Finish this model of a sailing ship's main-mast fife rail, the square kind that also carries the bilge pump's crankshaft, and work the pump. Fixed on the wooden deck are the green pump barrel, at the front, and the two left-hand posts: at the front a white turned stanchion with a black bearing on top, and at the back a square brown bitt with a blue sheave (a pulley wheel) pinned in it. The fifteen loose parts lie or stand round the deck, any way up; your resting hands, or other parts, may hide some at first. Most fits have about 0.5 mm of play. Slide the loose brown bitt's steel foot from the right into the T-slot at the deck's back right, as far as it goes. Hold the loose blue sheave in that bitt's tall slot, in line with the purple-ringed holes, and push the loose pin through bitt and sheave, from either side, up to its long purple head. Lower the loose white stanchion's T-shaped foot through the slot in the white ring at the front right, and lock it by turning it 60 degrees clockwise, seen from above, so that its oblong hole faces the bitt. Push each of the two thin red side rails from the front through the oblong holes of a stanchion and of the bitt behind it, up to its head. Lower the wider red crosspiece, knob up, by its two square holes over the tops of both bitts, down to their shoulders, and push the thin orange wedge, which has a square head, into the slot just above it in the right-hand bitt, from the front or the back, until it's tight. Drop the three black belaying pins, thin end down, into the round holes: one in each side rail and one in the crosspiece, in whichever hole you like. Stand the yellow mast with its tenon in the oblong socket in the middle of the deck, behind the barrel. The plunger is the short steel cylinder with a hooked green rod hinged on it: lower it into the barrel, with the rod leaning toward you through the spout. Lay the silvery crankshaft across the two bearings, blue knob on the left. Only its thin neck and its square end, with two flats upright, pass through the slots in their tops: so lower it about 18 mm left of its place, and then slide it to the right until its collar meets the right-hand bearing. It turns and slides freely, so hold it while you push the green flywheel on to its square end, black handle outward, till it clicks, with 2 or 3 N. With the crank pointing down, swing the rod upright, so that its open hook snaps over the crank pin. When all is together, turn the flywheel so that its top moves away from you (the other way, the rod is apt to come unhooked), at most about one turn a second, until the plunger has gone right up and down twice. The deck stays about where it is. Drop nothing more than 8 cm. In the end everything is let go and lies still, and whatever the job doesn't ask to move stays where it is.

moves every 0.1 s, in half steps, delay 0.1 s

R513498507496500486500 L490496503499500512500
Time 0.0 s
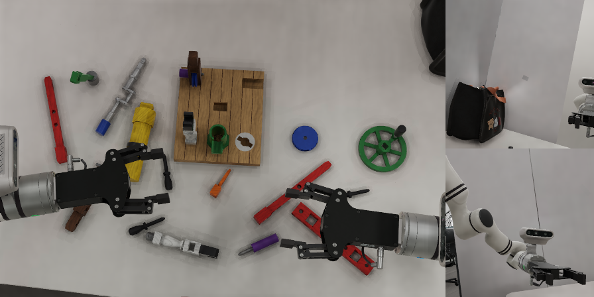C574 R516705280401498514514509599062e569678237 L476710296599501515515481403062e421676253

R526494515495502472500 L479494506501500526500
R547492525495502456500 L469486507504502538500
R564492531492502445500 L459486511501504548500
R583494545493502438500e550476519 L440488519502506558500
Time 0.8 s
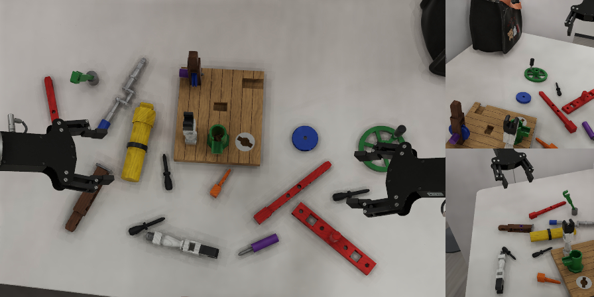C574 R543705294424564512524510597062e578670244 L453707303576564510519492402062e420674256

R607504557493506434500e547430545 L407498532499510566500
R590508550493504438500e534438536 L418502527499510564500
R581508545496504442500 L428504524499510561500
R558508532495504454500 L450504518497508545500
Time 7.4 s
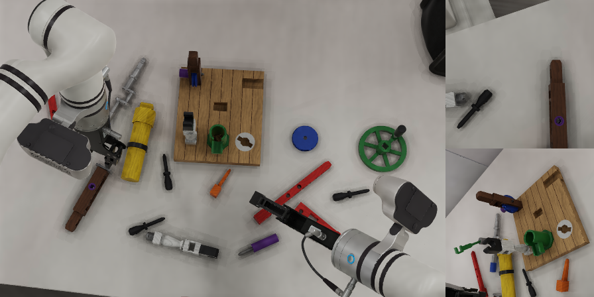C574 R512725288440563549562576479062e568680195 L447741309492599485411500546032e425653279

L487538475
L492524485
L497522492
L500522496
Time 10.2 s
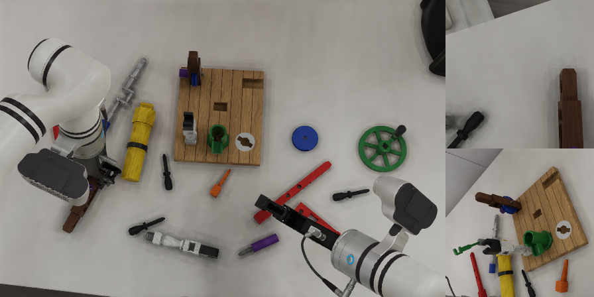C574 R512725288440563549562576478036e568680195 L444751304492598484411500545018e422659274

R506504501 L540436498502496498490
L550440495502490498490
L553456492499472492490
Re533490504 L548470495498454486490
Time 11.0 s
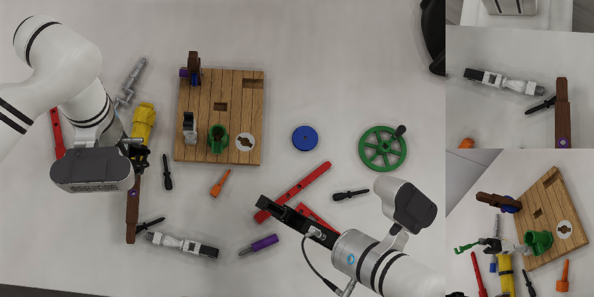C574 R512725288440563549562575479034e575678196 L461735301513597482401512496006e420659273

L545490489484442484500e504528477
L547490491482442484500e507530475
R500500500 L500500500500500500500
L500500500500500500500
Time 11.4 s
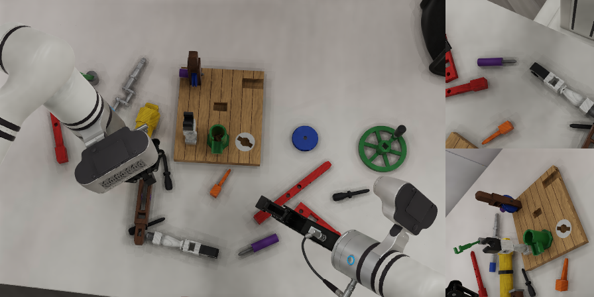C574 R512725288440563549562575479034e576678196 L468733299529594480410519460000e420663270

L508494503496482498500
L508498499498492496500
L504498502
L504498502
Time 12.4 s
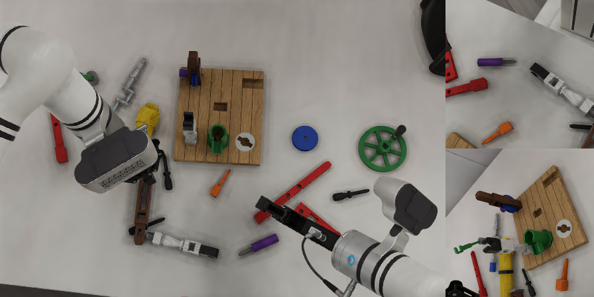C574 R512725288440563549562575479034e577678197 L469733300530593480412519456000e420663270

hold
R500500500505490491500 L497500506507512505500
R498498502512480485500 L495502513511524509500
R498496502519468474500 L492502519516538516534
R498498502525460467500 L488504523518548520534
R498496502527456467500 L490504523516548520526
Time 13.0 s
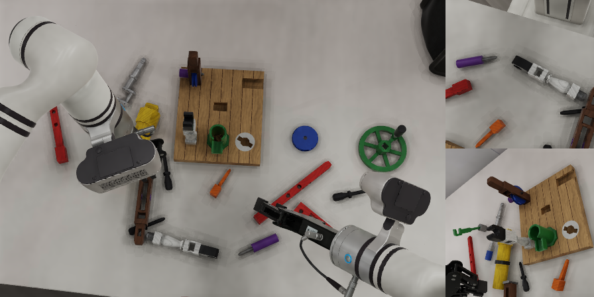C574 R512725288441566546574567498034e581677201 L467733302518597483404514478017e423661273

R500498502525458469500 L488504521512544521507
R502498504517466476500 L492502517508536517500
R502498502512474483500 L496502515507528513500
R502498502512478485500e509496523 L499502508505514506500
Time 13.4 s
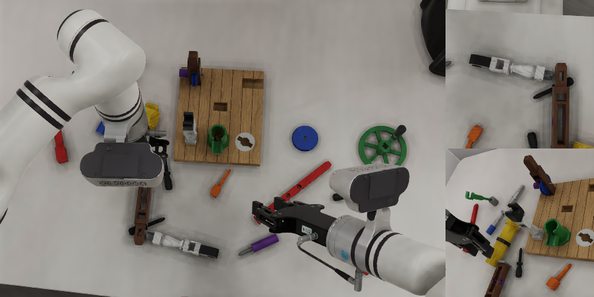C574 R511724288442571540582550528034e587675211 L465734306501599488400502508034e428657277

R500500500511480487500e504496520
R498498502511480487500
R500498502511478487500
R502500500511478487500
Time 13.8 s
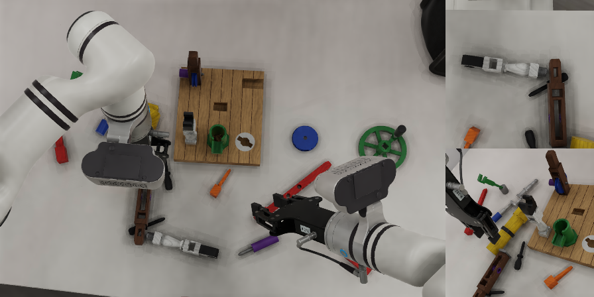C574 R511724288443573537580539544034e589673216 L465734307499599490401500512034e429656278

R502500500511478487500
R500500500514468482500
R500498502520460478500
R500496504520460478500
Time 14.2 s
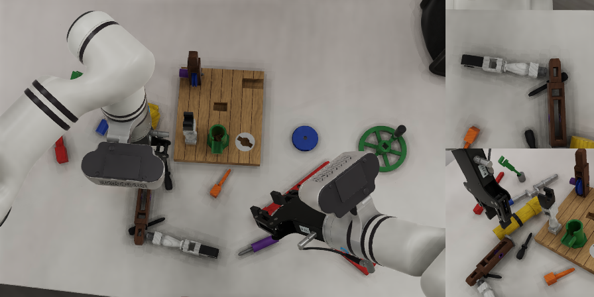C574 R511724288445576533573525564034e592670222 L465734307499599490401500512034e429656277

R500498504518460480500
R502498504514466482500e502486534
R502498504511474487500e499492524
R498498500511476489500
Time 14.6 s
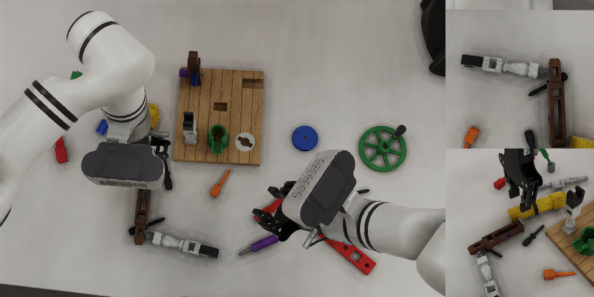C574 R511723289447580528555507583034e594666231 L465734307499599490401500512034e429656277

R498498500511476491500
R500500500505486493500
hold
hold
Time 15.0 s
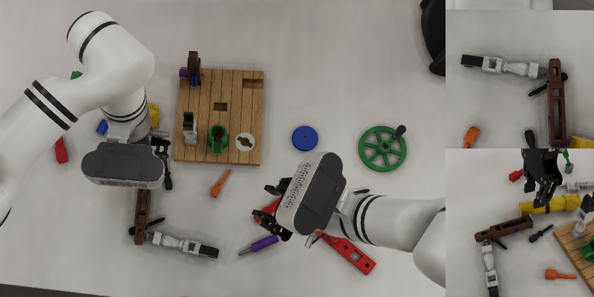C574 R510723289448581526545500590034e594665234 L465734307499599490401500512034e429657277

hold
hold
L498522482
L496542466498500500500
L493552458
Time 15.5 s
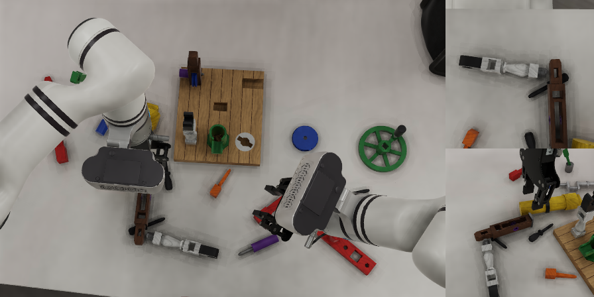C574 R511723289448582526544500590034e594665235 L465737305499600490401500512034e429658276

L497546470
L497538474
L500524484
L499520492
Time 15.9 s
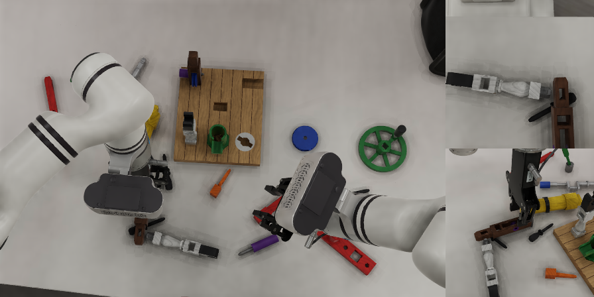C574 R511723289448582526544500590034e594665235 L464746299499599489401500512034e427663271

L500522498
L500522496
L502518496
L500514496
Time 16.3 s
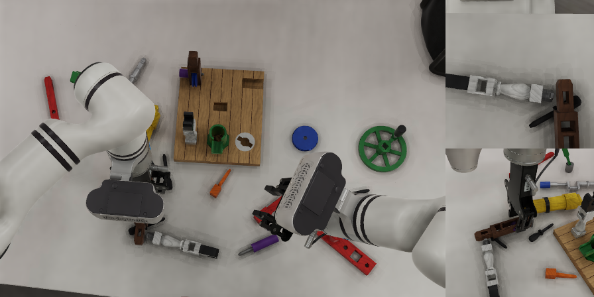C574 R511723289448582526544500590034e594665235 L464750298499599489401500512034e427665270

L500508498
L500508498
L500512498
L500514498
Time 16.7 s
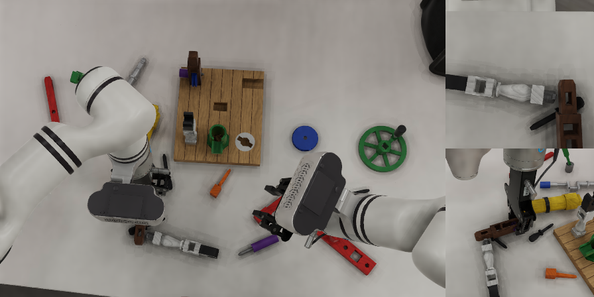C574 R511723289448582526544500590034e594665235 L464752298499599489401500512034e428666270

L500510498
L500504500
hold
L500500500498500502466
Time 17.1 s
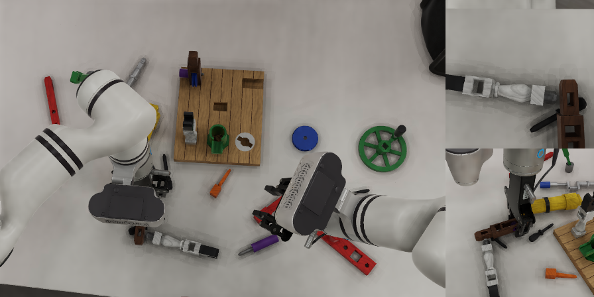C574 R511723289448582526544500590034e594665235 L464753298499599489401500512034e428666269

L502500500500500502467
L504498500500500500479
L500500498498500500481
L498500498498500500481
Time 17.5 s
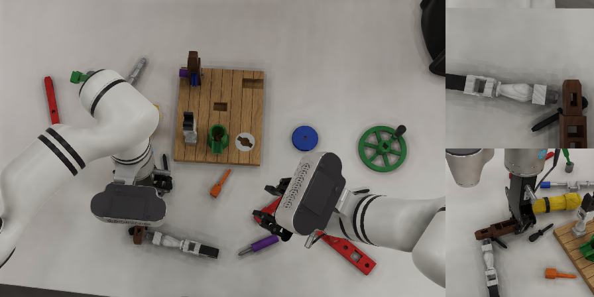C574 R511723289448582526544500590034e594665235 L464753298498599489401500512020e429666269

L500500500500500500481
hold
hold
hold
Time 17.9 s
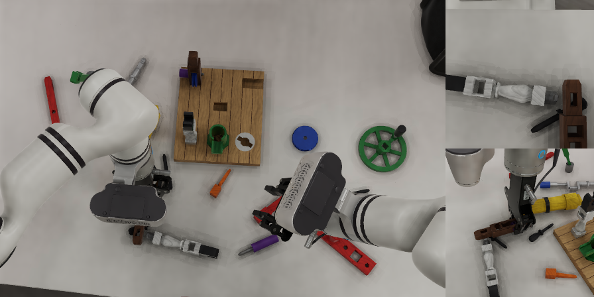C574 R511723289448582526544500590034e594665235 L464753298498599488401500512020e429666270

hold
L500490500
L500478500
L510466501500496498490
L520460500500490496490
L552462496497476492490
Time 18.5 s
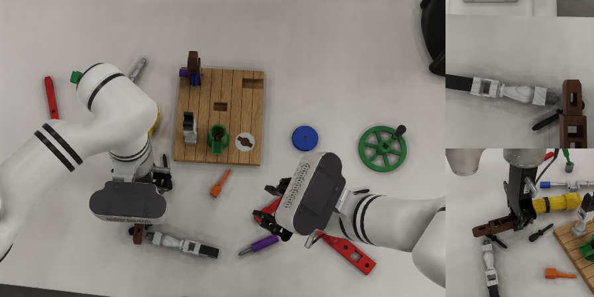C574 R511723289448582526544500590034e594665235 L465749298499599488400500509020e429665270

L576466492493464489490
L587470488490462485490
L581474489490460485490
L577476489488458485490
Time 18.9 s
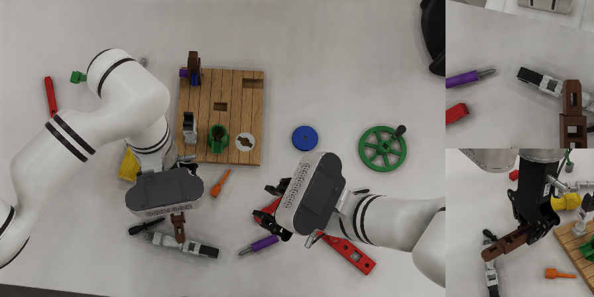C574 R511723289448582526544500590034e594665235 L479742296511598485402508481020e433665271

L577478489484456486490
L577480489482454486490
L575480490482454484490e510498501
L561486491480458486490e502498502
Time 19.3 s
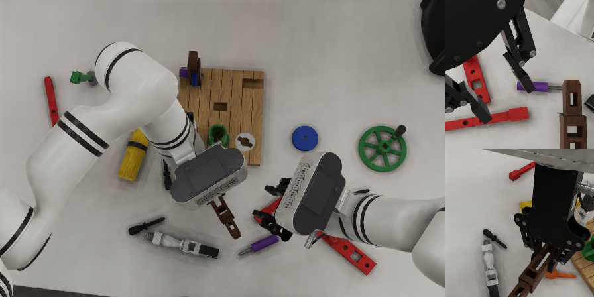C574 R511723289448582526544500590034e594665235 L494738294527594480416513448020e438665271

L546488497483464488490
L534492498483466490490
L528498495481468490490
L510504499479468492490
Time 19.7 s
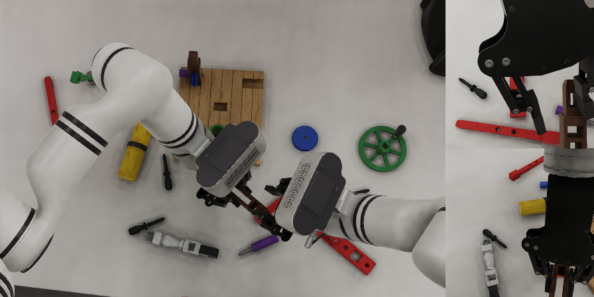C574 R511723289448582526544500590034e594665235 L503736294540589477434510425020e438666270

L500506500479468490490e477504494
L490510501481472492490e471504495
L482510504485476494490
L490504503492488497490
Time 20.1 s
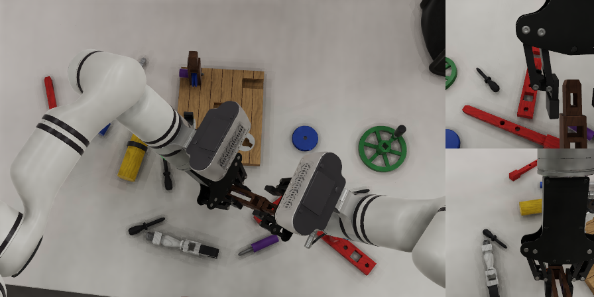C574 R511723289448582526544500590034e594665235 L502737293550583474452502412020e435667269

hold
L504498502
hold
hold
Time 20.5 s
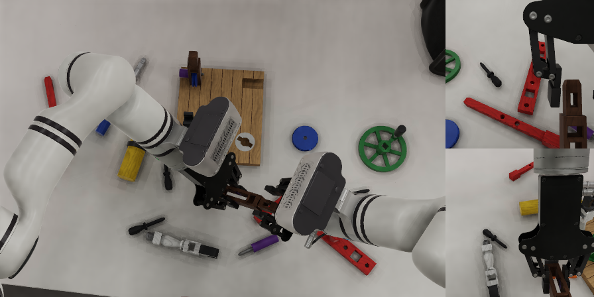C574 R511723289448582526544500590034e593664236 L501738294551582474455499411020e434667269

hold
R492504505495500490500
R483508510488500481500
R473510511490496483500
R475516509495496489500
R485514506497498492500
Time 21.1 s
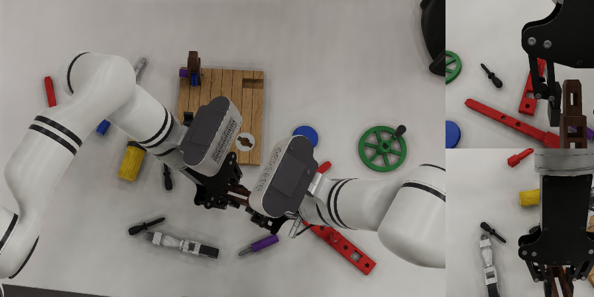C574 R508726291457588520545501590034e587663246 L502738294552581474455500411020e434667269

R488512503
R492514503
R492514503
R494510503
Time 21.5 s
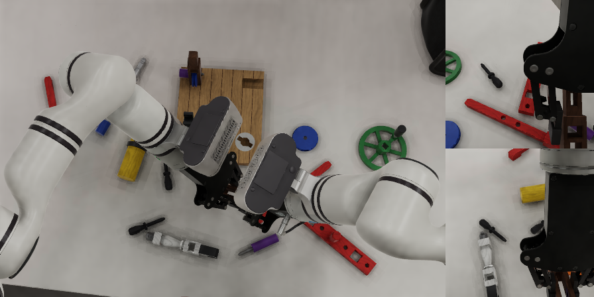C574 R506728291459589519544501590034e583664249 L502738294552581474455500411020e434667269

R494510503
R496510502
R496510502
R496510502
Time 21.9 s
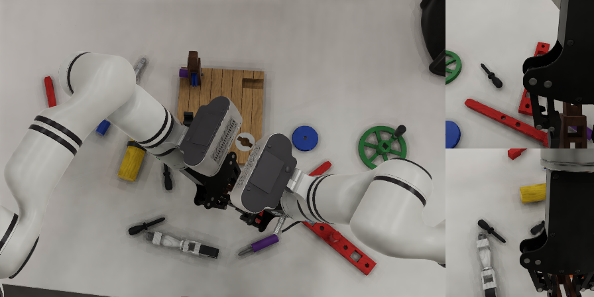C574 R505730292459589519544501590034e582665248 L502738294552581474455500411020e434667269

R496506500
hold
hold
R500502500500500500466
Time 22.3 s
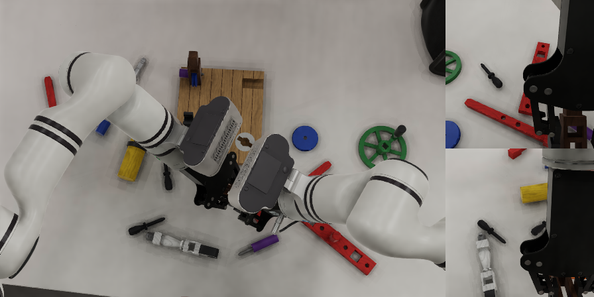C574 R504731292459589519544501590034e582665248 L502738294552581474455500411020e434667269

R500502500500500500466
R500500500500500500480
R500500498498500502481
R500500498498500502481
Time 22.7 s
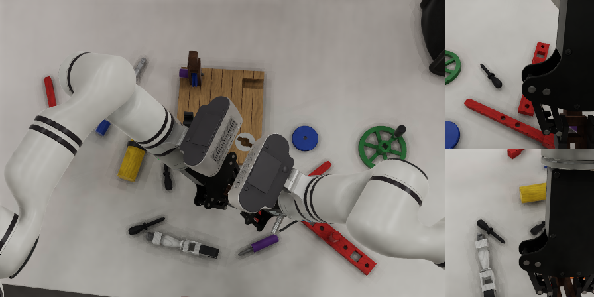C574 R504731292459589519544501590020e582665248 L502738293552581473455499411020e434667269

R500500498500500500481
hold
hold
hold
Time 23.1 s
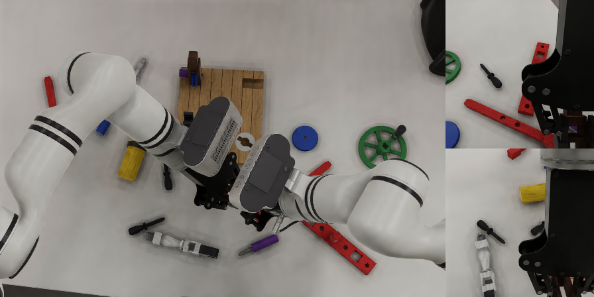C574 R504731292459589519544501590020e582665248 L502738293552581473455499411020e434667269

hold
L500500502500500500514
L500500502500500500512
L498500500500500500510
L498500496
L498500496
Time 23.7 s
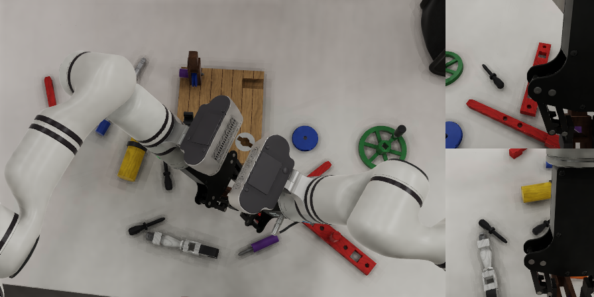C574 R504731292459589519544501590020e582665248 L502738294552581474455500411031e434667269

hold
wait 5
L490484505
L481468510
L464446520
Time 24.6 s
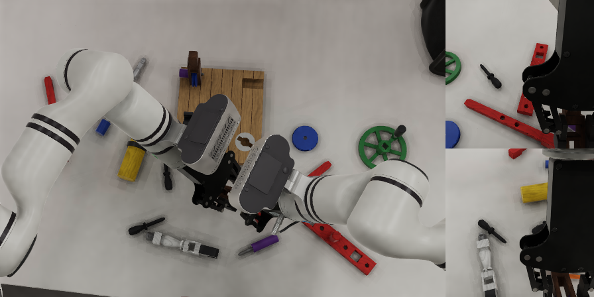C574 R504731292459589519544501590020e582665248 L500736294552581473455499411031e432667269

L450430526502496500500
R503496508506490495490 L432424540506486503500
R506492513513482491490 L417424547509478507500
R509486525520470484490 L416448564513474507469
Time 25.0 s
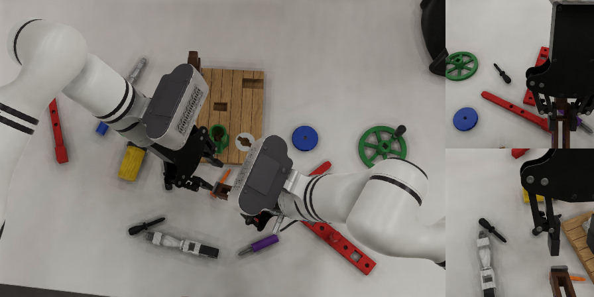C574 R504731293460589520539497592020e582664250 L490721300552583479461501408031e425663271

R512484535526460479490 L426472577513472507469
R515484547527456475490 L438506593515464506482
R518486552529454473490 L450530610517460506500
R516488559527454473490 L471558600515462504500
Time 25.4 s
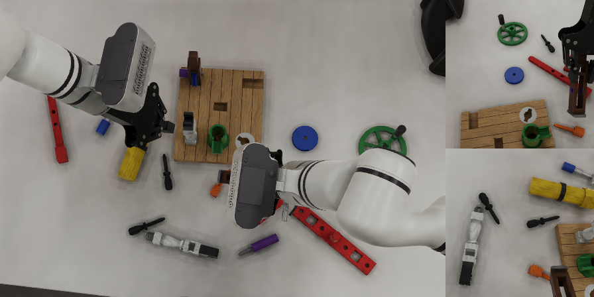C574 R506728300467591525508476597020e581658256 L475718317551586499483509402000e417661270

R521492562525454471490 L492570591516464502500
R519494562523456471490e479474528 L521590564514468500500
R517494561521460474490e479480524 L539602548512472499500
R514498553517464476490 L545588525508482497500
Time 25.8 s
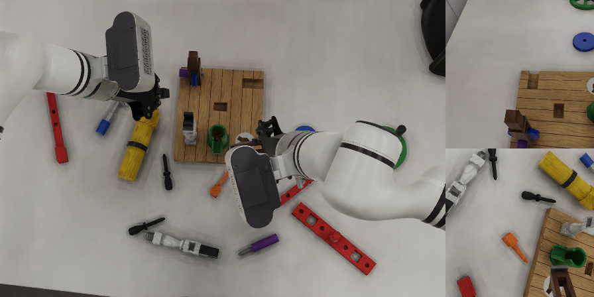C574 R510727312476592532470461587020e578651263 L475734335547586521508519402000e421666267

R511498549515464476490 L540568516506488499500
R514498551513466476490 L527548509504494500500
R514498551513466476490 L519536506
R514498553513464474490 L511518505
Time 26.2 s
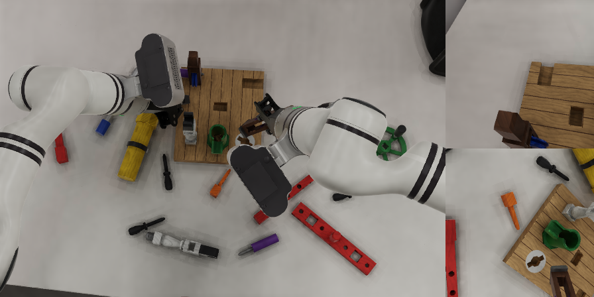C574 R513727322483591537441461570020e573646267 L480748337545585527516522404000e428671264

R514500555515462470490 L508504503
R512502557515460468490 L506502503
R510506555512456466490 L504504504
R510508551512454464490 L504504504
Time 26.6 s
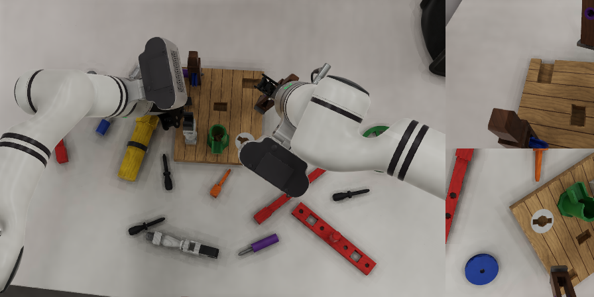C574 R517728334492590542415472545020e567642271 L481750337545585527516522404000e429671264

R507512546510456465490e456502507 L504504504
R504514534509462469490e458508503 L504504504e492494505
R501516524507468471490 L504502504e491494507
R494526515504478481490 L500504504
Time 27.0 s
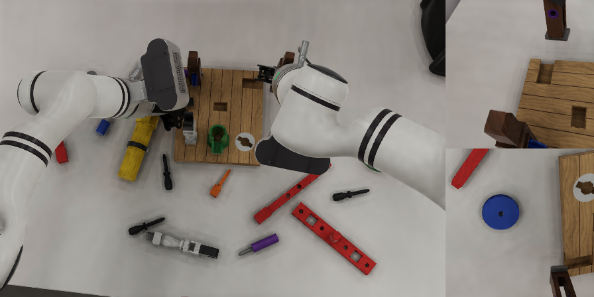C574 R520731342501588548401493515020e560642273 L482751338546585527516522404000e429670265

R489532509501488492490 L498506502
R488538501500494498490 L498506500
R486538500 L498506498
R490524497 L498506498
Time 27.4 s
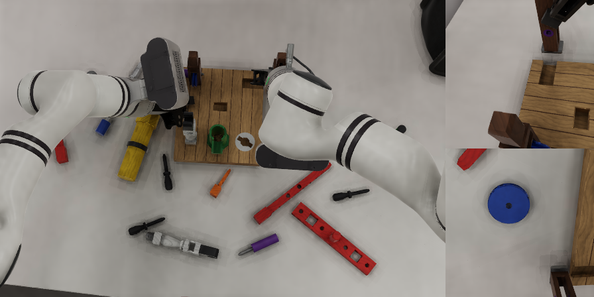C574 R518737345502587549400499507020e554645272 L482751338546584528516523404000e429670265

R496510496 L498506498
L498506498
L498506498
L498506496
